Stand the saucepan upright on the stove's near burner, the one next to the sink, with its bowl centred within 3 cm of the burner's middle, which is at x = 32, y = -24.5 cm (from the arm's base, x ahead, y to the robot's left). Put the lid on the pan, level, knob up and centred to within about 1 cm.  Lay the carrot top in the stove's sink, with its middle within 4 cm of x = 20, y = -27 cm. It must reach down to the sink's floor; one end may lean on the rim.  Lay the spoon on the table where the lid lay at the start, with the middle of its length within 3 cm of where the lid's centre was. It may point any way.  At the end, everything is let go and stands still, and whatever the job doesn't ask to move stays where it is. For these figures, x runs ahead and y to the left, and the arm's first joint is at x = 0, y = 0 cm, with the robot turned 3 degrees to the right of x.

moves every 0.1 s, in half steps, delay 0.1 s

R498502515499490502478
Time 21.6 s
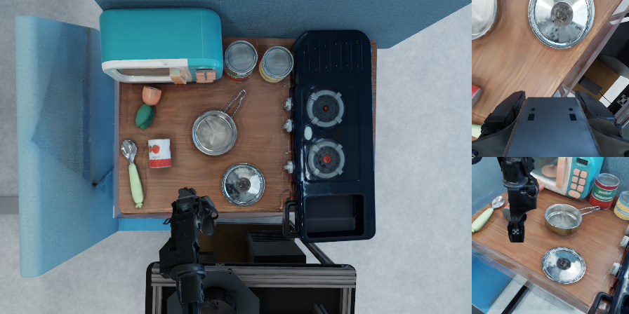C595 R491667217508600495445509583052

R494500535501478503478
R494504552502470504487
R492506562502464505500
R491506564502462505500
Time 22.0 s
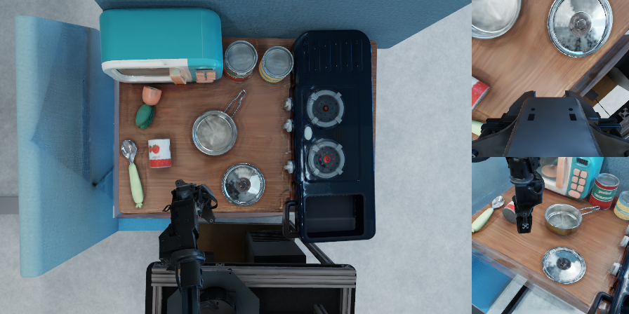C595 R490668225507600495430508571030

R492506562502464505500
R492504562502464504500
R492506562501464503500
R492506562500464504500
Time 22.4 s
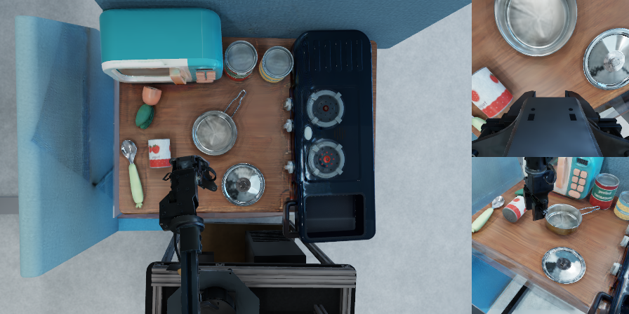C595 R489669237504600498413505550030

R492506562502464505500
R493506561502466504500
R493506553502470504500
R493504537502478504500
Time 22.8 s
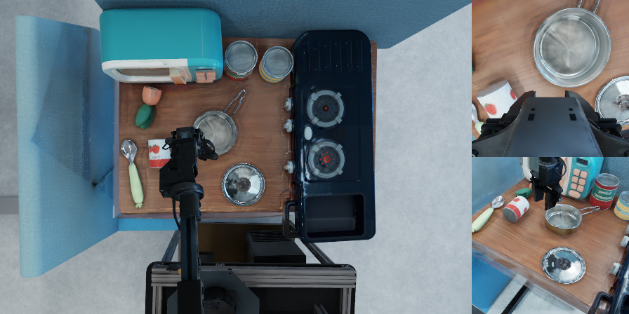C595 R488671248502600498404502528030

R495506529502480501500
R496506528502480501500
R493508524502482501500
R495506520503488502500
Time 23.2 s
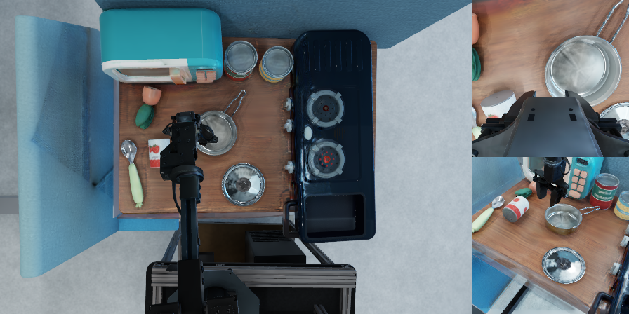C595 R488673253501600498401501515030

R496506511502492501500
R497508505
R495510504
R496510507504494500500
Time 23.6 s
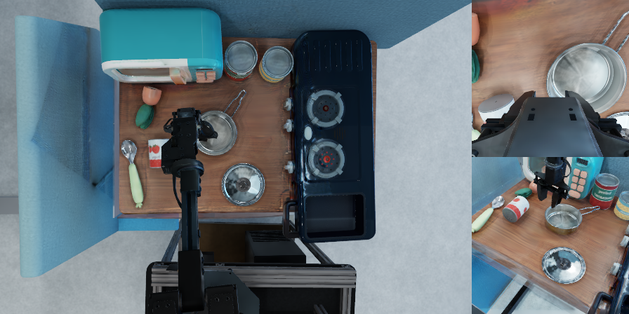C595 R487675254500600497401501513030

R495510504503494499500
R495504504
R495498504
R495496504
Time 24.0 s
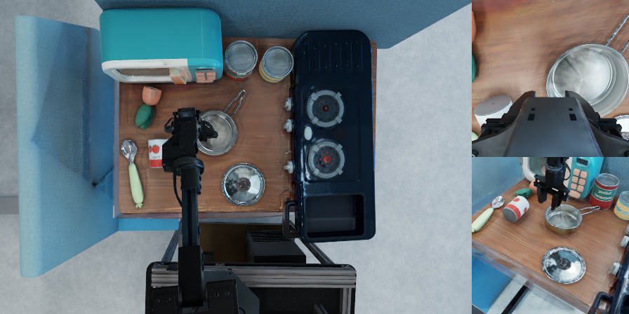C595 R488676254500600496401501512030

R497496505
R495496504
R496498502
hold
R501496503
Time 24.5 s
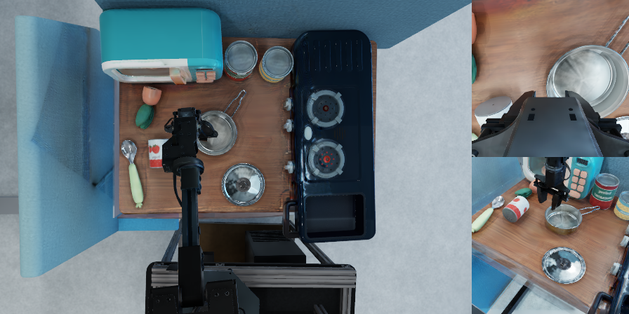C595 R487676254500600497401501512030

hold
hold
R498520503
R499540506
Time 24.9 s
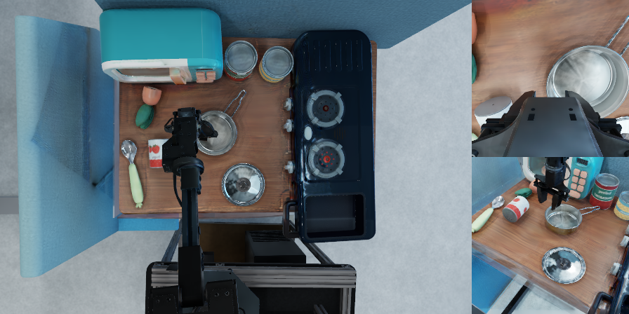C595 R487677255500600499401500512030

R500546500
R500544496
R501524498499500502470
R499510497499500502470
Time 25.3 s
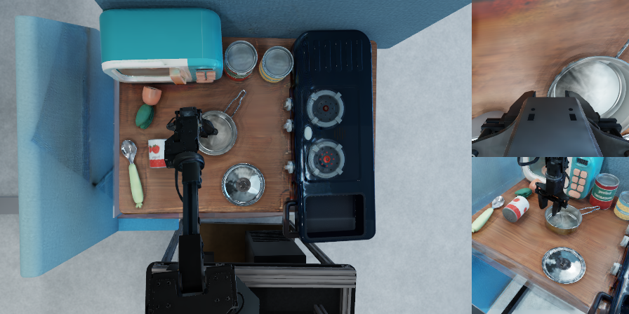C595 R488684256500600500401500511016

R501504498500502500484
R498502499498502499493
R499504497497502501493
R498504499499500502493
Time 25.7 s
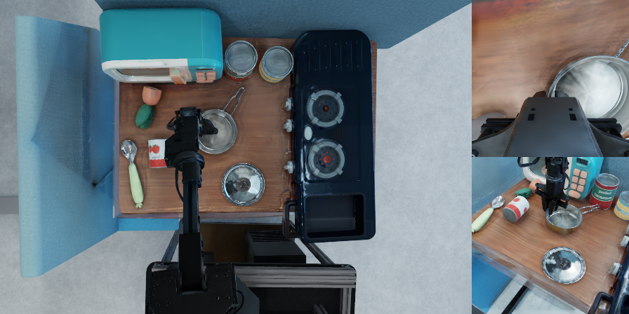C595 R488683256500600500401500511008

R501492498
R498478499
R500456500
R498442499
R500424504
R500420504
R498444508
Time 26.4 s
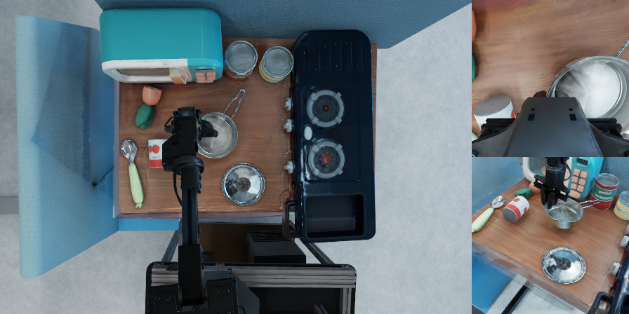C595 R487673254500600496401501510008

R499474506
R499492502
R500492500
R500492500
R499492502
R499494502
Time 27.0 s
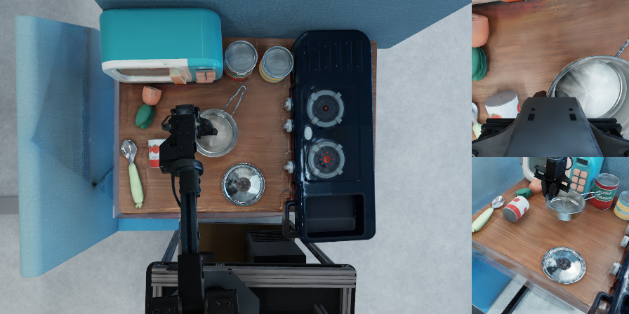C595 R487671255500600498401500510008

R499494502
hold
hold
hold
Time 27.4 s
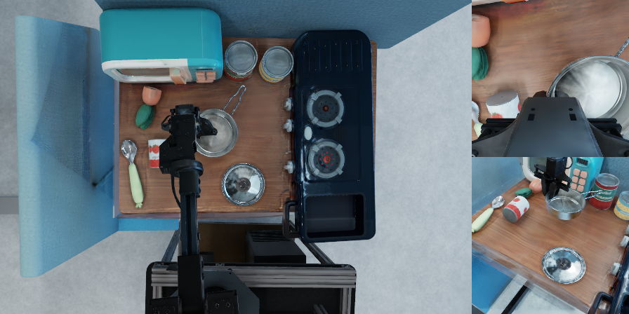C595 R487670255500600498401500510008

hold
R516492495
R532484493
R555482485
R570482482
R565486482
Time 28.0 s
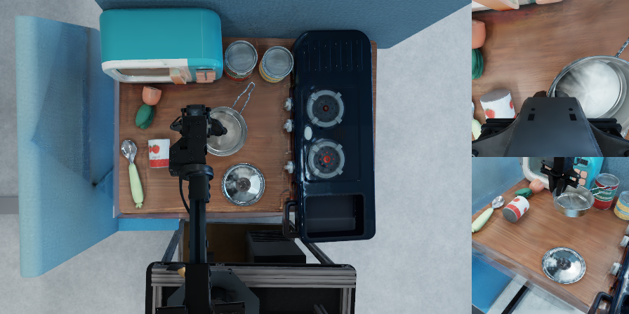C595 R495665255500600501400500509008

R565492482
R571496480
R577498477
R556500481
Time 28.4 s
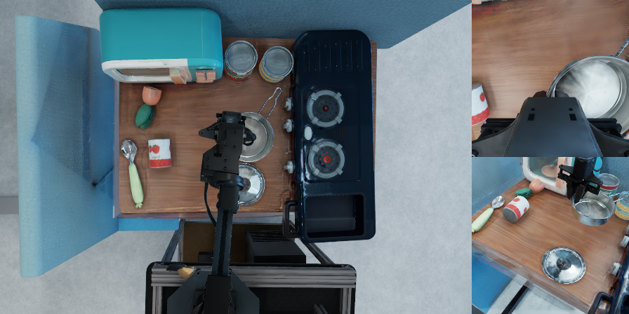C595 R508663252500600501400500509008

R554506482
R563508478
R573510477
R556506483
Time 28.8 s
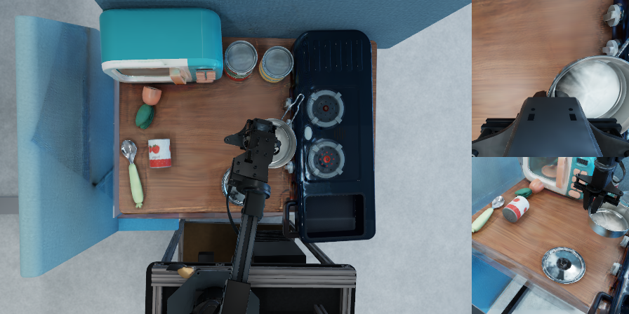C595 R520663248500600500400500509008

R553508484
R564510481
R575512478
R556512481
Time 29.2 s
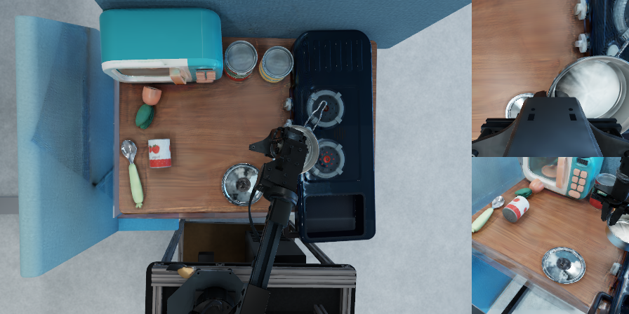C595 R531663244500600500400500509008

R551514483
R553512484
R552512486
R545510486
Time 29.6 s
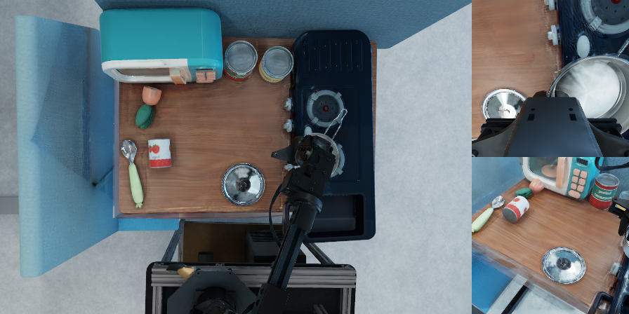C595 R541664241500600500400500510008

R534514489
R526518491
R525518493
R520516493
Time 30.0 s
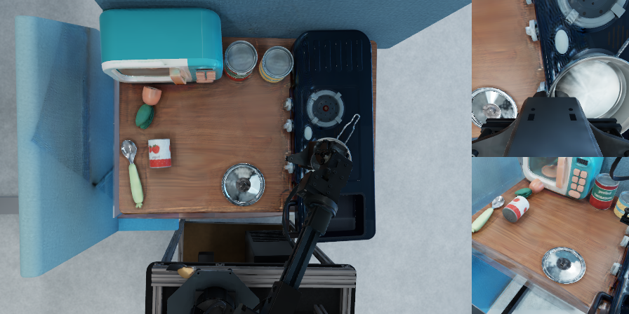C595 R546666240500600499401500510008

R512518495
R505520498
R504522498
R504524498
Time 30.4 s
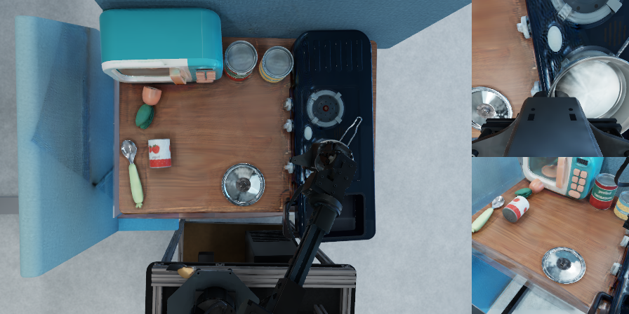C595 R547668239499600498401499511008

R499522497
R500516496497500501525
R499510497498500499525
R501508498498500499518
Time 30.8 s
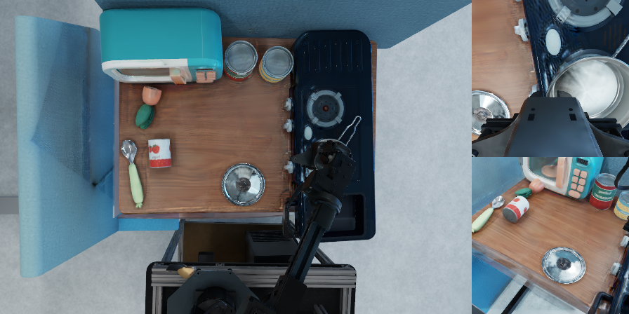C595 R547669240500600499401500511028

R501510498
R501510498
R500512496
R501506498
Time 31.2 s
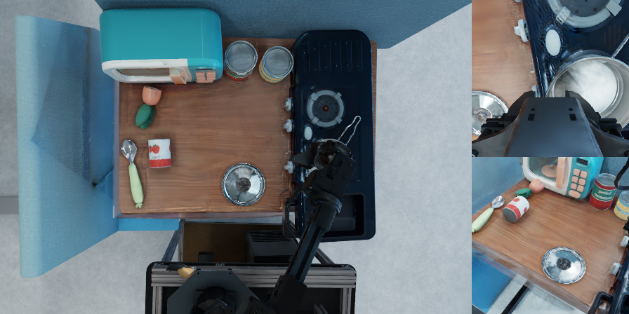C595 R547669240500600500401500511031

R501506498
R498504499
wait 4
R500482500
R500464500
R500440500
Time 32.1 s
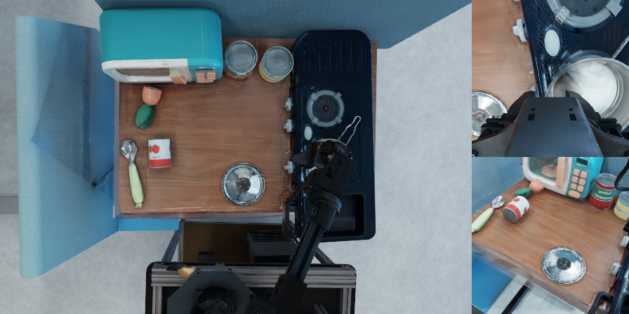C595 R547669239499600498401499511031

R498422499
R488434498
R474462490
R455496482502498501500
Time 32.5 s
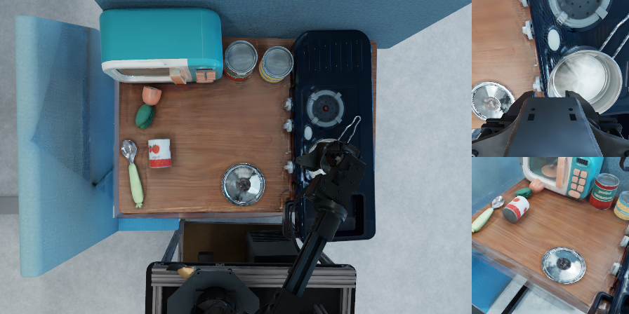C595 R546658239501600501401501511031

R443520475499494502500
R449522480
R450522483
R443528479503496499500
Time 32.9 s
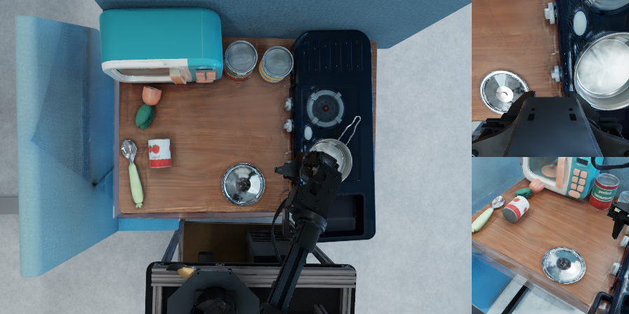C595 R537663235500600498400500509031

R434532474500494500500
R454518483
R453520482500496500500
R447526479502496501500
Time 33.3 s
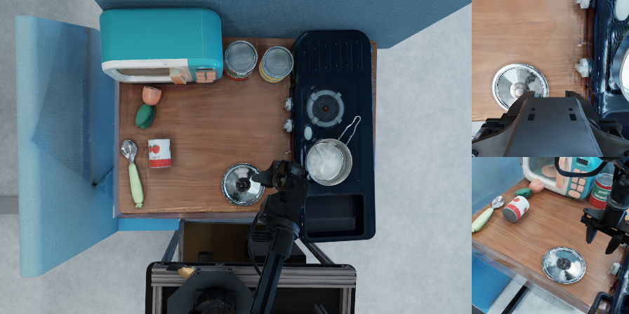C595 R527668231500600499400500506031

R442528476
R459518484
R468516487500496500500
R472516489
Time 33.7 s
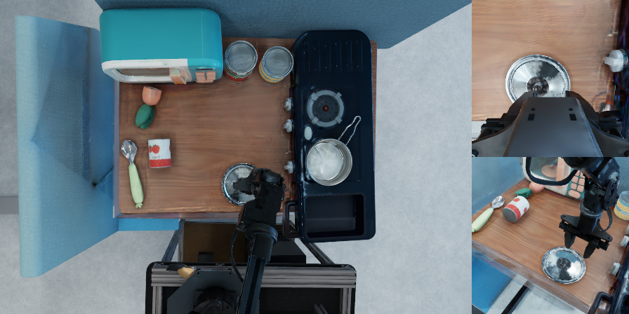C595 R519674227500600498400500503031

R472518489
R477514492
R482508495
R489510496
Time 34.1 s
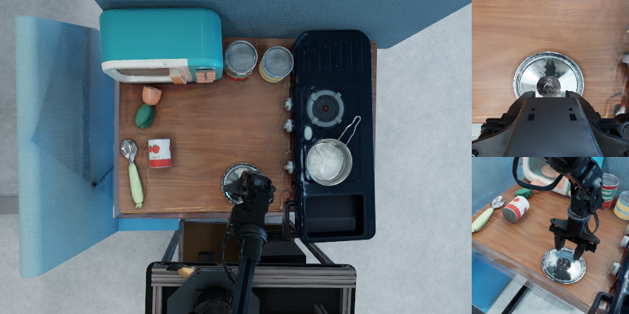C595 R515677226500600498400500502031

R495512497
R495514497
R495516497
R495518497
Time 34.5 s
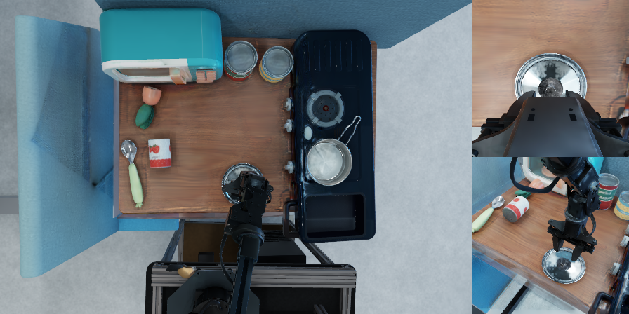C595 R515678226501600500400501502031

R496512495
R497504498
hold
R497500498
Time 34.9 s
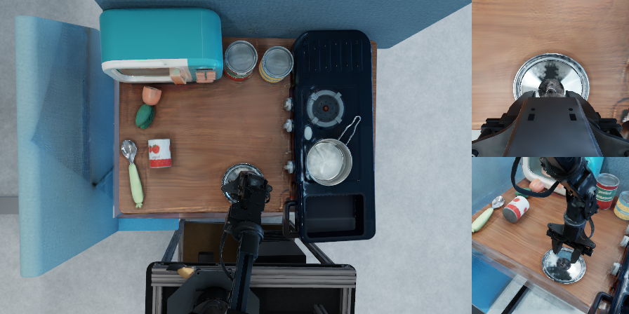C595 R514680226500600500400500502031

R495500497
R497500498
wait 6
R499506502
R498512499
R498512499
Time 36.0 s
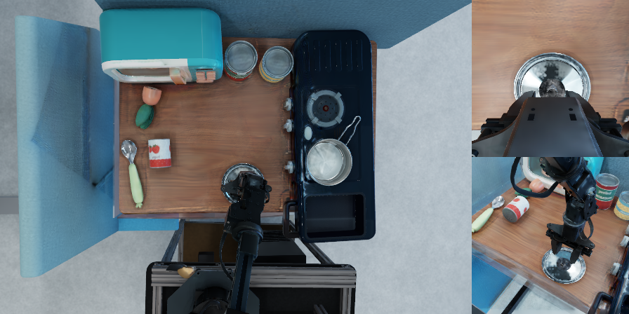C595 R514681226500600500400500502031

R499512497
R500514500
R500514500
R498512499
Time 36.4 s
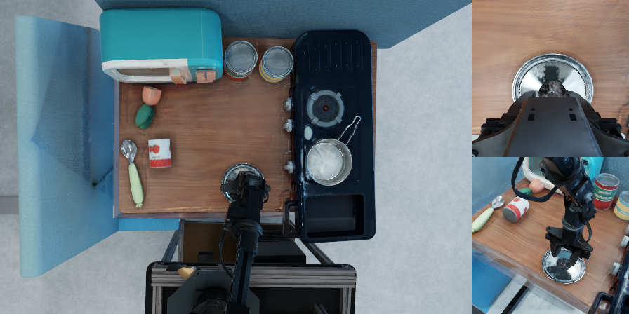C595 R514683226500600499400500502031

R500514500
R500512500
R500514500
R499514502
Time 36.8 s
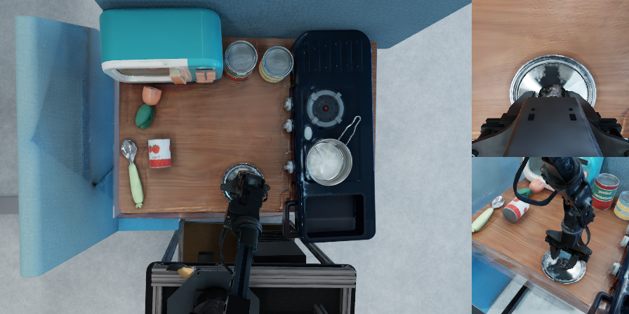C595 R514685226500600500400500503031

R498512499
R498512499
R500516500
R500500500
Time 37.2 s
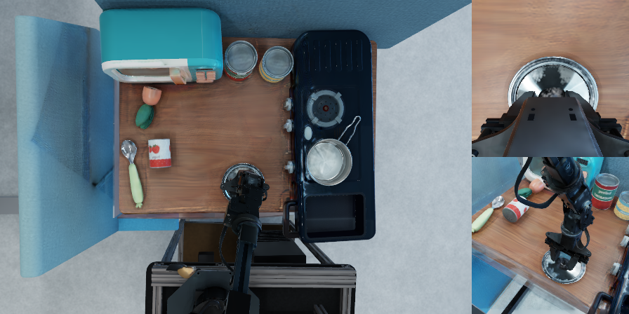C595 R514686226501600500400501503031

R500500500
hold
R499504497
R501504498499498502469
R500504500497498501469
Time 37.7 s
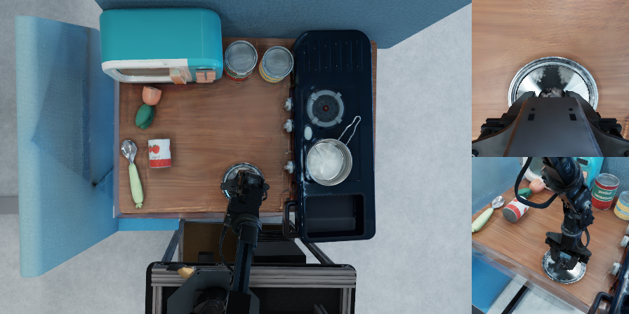C595 R514686226500600500400500503018

R499490497497498501482
R501476498500498500488
R501454503501500498489
R502436504501498498489
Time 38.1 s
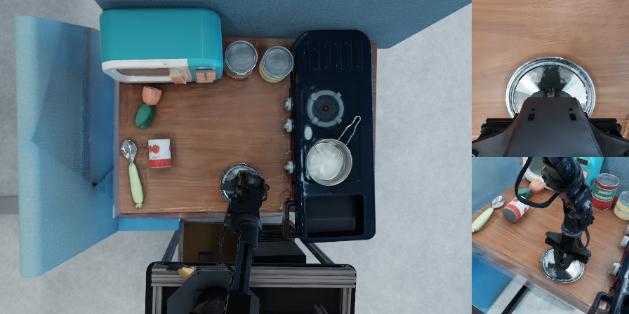C595 R514684225499600497400499503012

R504420509505498498490
R504416509505498498490
R504442509506498497490
R506472510506498497490
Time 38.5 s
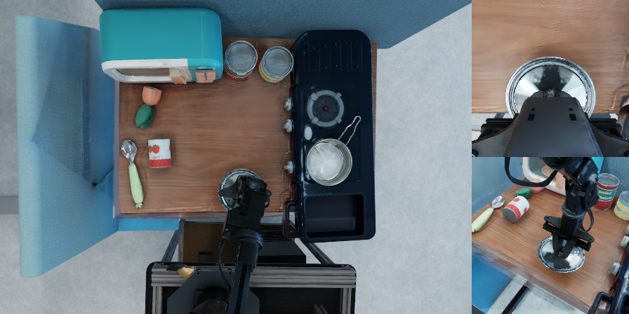C595 R513672224499600497400499502012

R504490505
R504492505
R504492505
R504492505
R502492504
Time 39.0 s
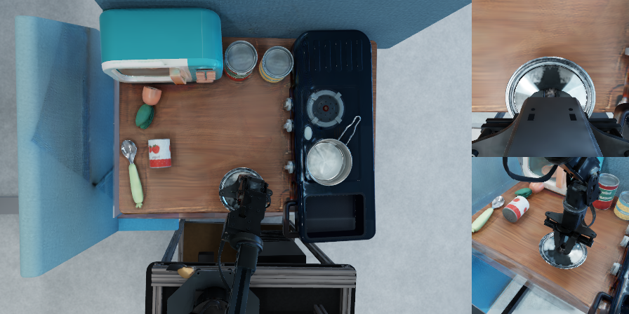C595 R513672225499600497400499502012

R501494503
hold
hold
hold
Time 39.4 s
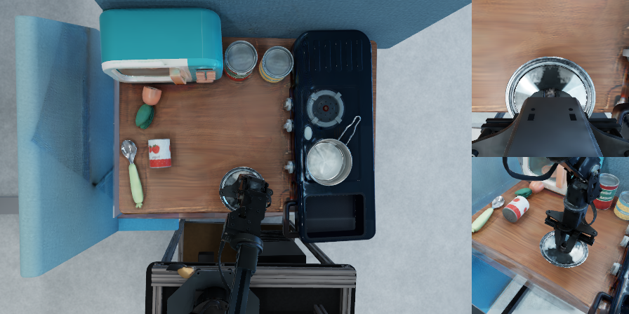C595 R513671225500600498400500502012

R514486503
R526474508
R552458518
R573448521
R578460524503504499490
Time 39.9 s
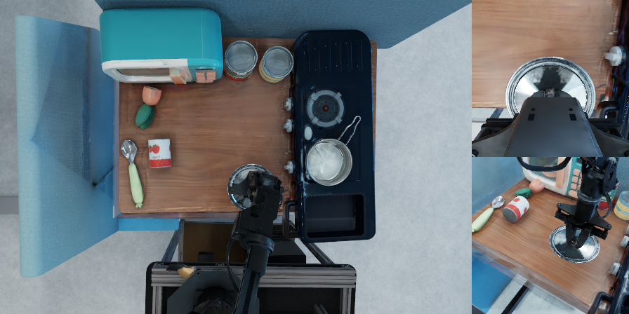C595 R521663228500600498400500500012

R576478520
R571486517
R550496510
R551502511
